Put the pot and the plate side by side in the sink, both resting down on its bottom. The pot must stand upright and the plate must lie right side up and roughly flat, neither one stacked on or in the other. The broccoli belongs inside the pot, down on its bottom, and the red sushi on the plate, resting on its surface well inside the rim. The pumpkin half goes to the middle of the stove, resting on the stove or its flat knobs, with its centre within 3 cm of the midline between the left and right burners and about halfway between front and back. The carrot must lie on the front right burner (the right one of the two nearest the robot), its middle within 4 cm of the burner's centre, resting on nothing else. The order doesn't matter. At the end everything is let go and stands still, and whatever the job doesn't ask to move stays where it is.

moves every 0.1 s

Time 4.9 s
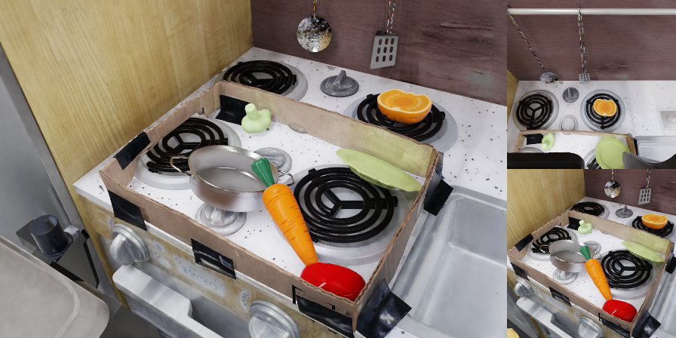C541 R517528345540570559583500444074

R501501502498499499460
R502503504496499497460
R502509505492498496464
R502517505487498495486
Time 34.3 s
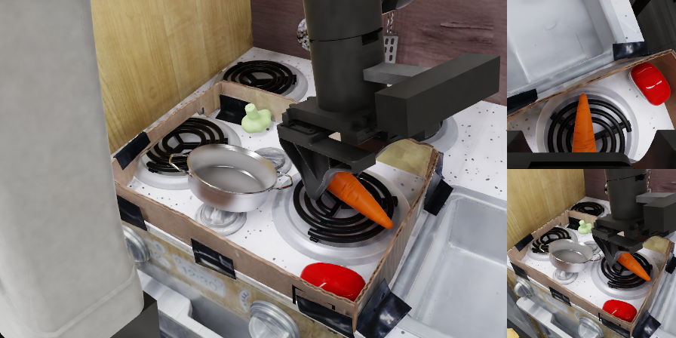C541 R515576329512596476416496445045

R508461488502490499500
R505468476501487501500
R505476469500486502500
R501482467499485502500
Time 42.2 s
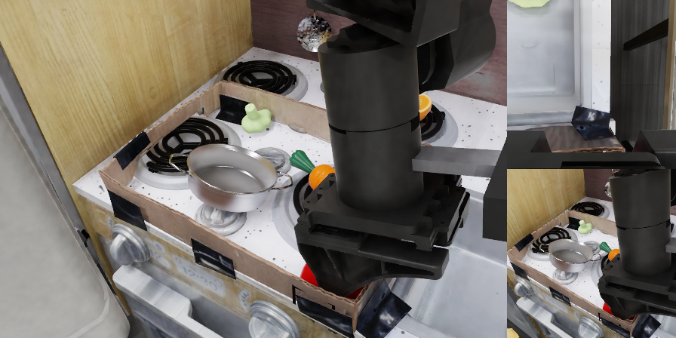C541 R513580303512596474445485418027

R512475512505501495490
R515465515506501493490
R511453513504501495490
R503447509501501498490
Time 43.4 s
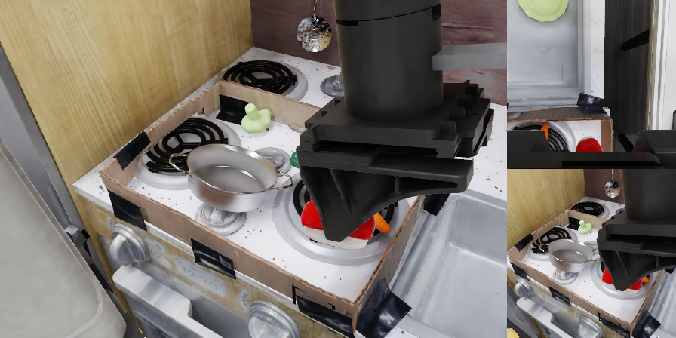C541 R514563305512596475445485418027

R502498501
hold
hold
R510499497501501498490
R521497494502502497490
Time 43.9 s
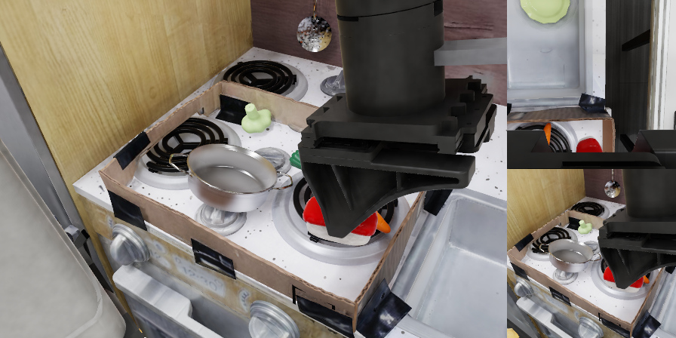C541 R515563305512596476444486418027

R532497488502502496490
R541499485503501495490
R531502486501499497490
R530505484500497499490
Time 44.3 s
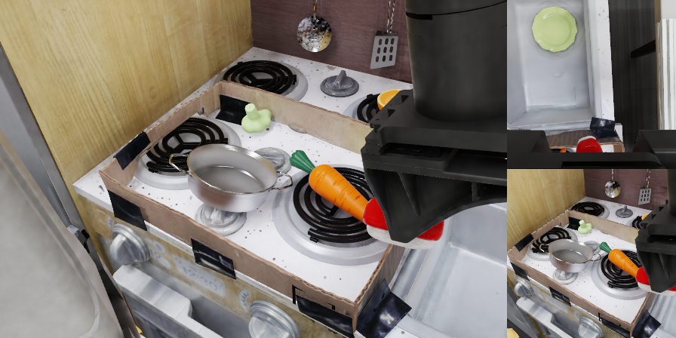C541 R525561302518596479439494421027

R533506482500497500490
R540505480501498499490
R540505479501498500490
R539505480502498500490
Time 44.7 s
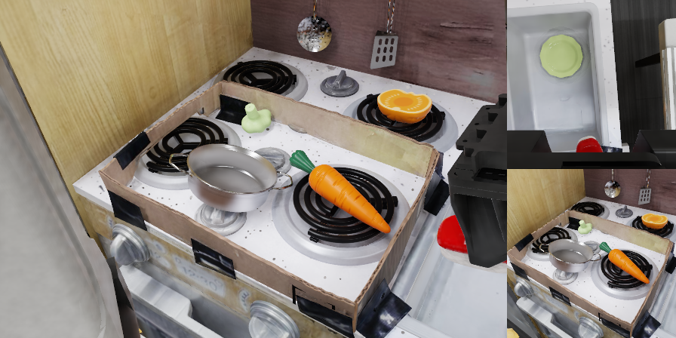C541 R537561296521596480437498422027

R539506480502498500490
R527506486501497501490
R528509486501497501490
R532511485501497502490
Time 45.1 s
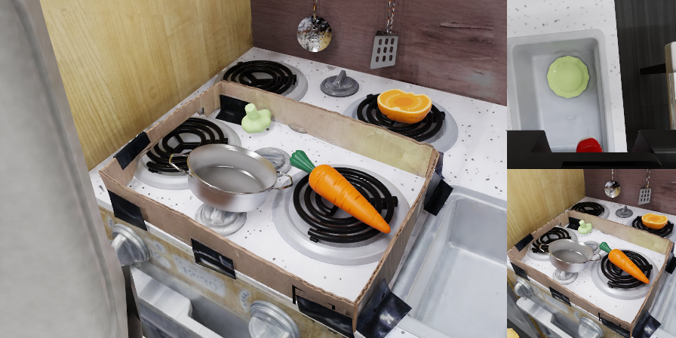C541 R547560291523596482437501423027

R540513481501499501490
R528512485
R525519487501498503490
R527526488501498504490
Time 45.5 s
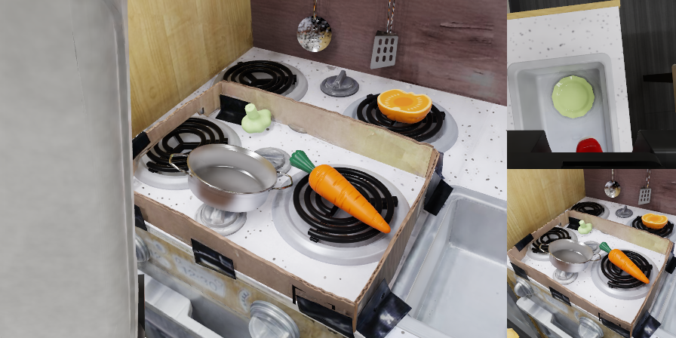C541 R559563287523596483435502424027

R532533486501499505490
R527540489500500506490
R524543494500500505490
R522545497500500505490
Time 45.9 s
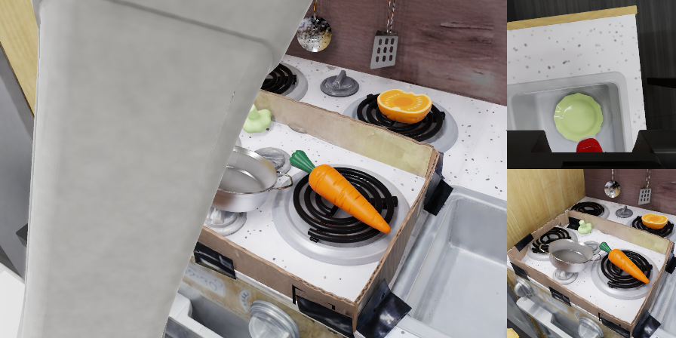C541 R568573285520596483434500424027

R517545499500500505490
R513542501500500505490
R510536501500501505490
R509531502500501504490
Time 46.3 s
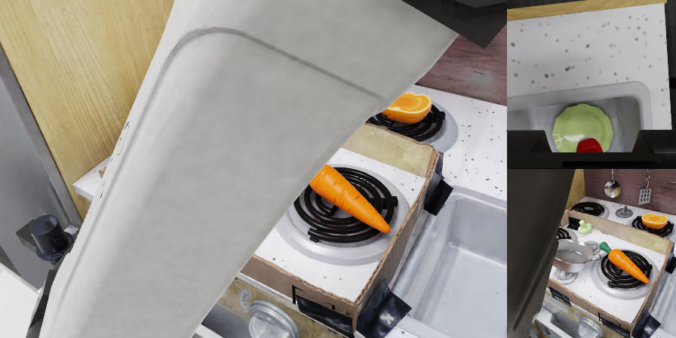C541 R572583285516597482434497425027

R509527503
R507524502
R506522502
R505521502
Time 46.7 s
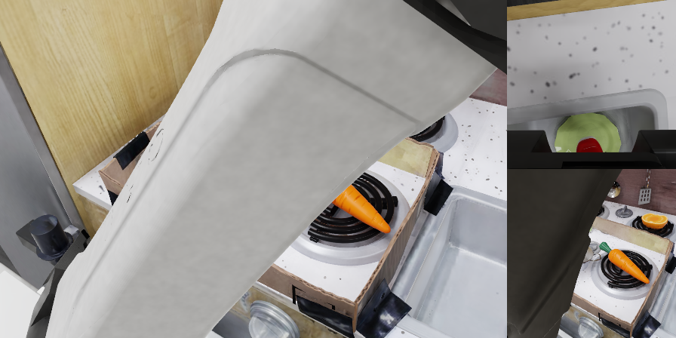C541 R575588286515597482433497425027

R503519502
R500519502
R498519503500500503490
R495521503500500504490
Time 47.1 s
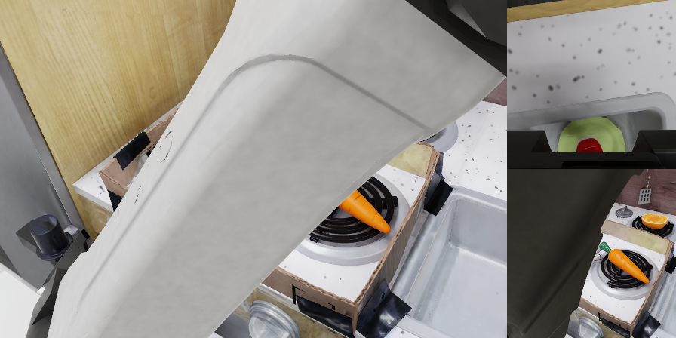C541 R575589286515597482433497426027

R495520502500500505490
R495518501500500504490
R496515500500499503490
R497514500
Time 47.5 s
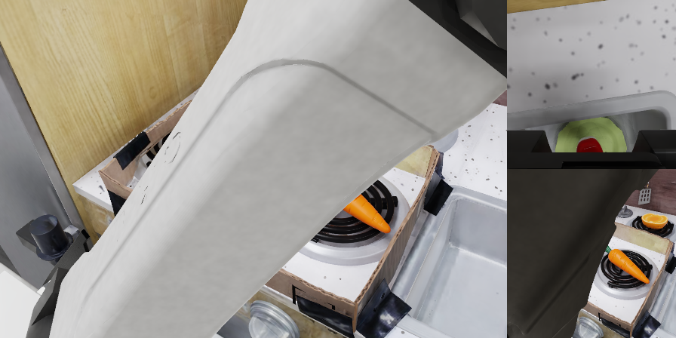C541 R575591286514597482433496426027

R497514500500499503490
R496514500500499503490
R497512501
R498508500
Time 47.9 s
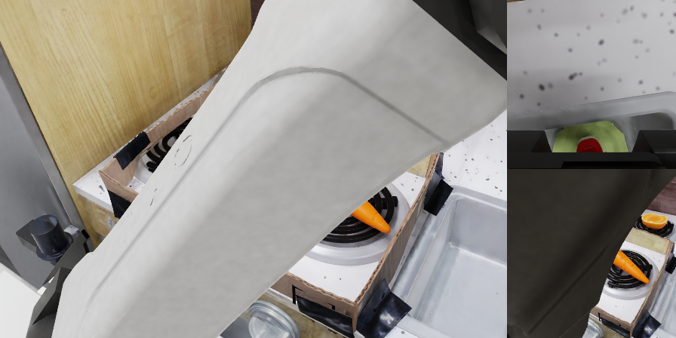C541 R574593286512598482433495426027

R498504500
hold
hold
hold
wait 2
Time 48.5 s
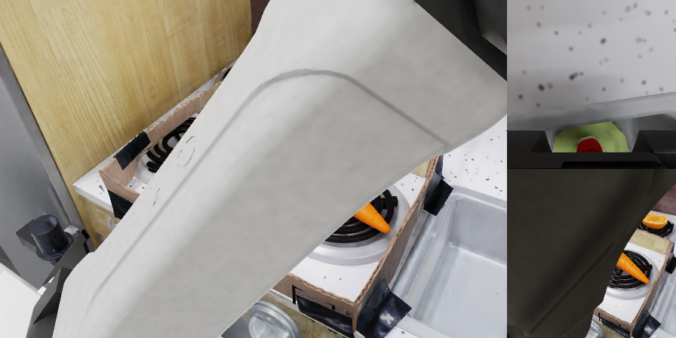C541 R575594286512598482433495425027

hold
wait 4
R500499500500501500516
R501498500500501500516
R502496500500500499515
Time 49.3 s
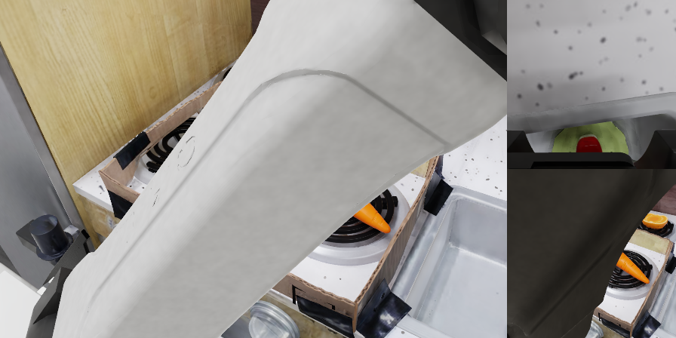C541 R574594286512598482434495425043

R503494501
R506487501500501497500
R510480502500501496500
R510469500500501495500
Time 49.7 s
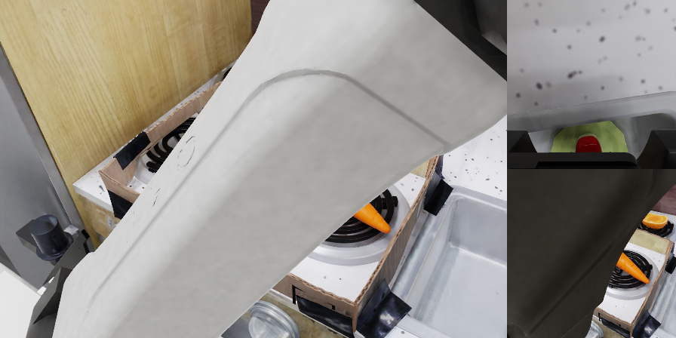C541 R574594286511598482434494425041

R512458498501501494500
R513443495501500492500
R513429492502500491500
R496426496502499493500
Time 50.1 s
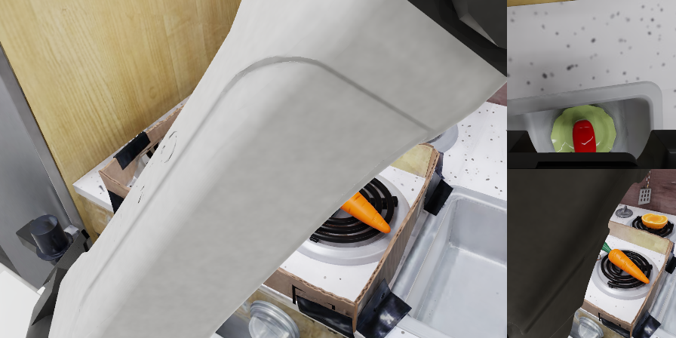C541 R572586286509598482435492425041

R479430499502499497500
R468446504
R466461510501499498500
R462473514501499500500
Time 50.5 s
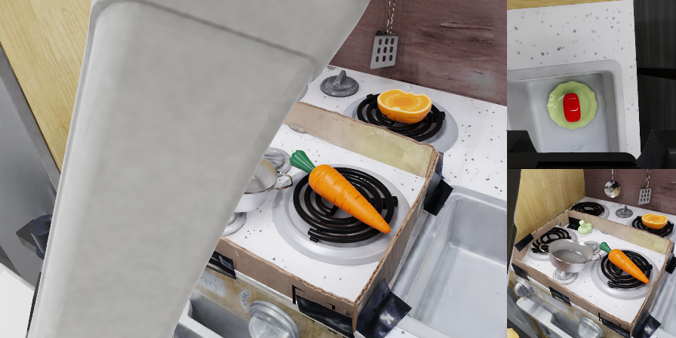C541 R562570287509598483437492423041

R460480519
R461482520501501499500
R462483520501502499500
R463484521502503498500
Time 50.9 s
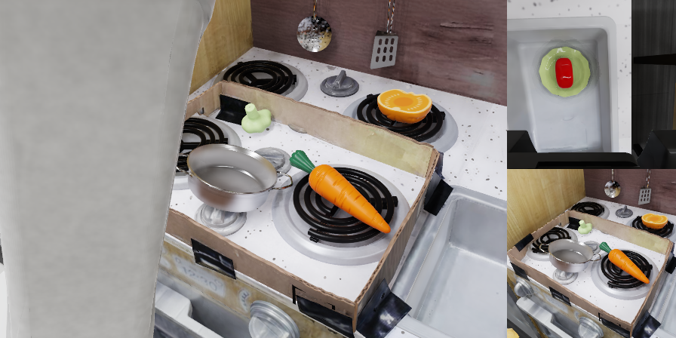C541 R549568293507598483440490421041

R464485523502503497500
R467486521503503496500
R467487522503503497500
R465489521503504497500
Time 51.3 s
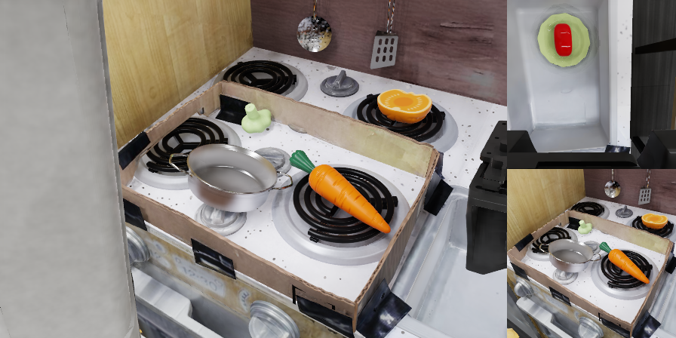C541 R537566301507599485442492419041

R466490521502504497500
R465491521502504498500
R465491521502504498500
R465491520503504498500
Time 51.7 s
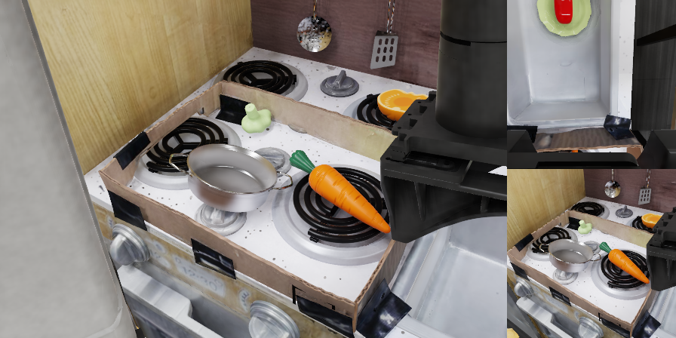C541 R526566309508599485443492418041

R463492519502505498500
R463492519502505499500
R462493519502505499500
R463493519503505499500
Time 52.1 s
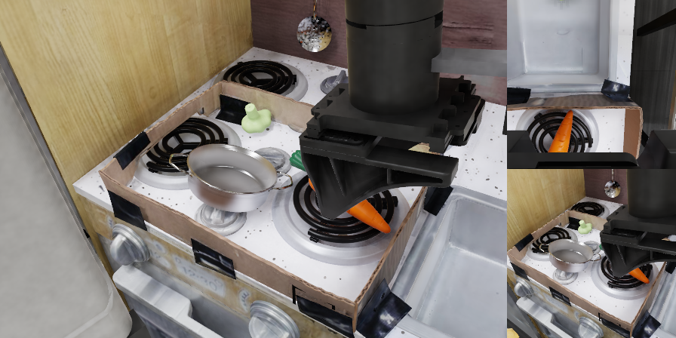C541 R513566315507599485445492417041

R462492519503506499500
R464491519503506499500
R465489521504506499500
R467488522504506498500
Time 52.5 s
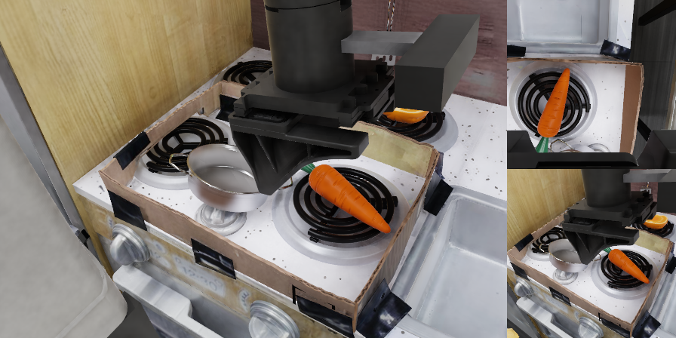C541 R501565323507599487447492416041

R469488521505506498500
R479489515504507498500
R483489511504507499500
R485489509503506499500
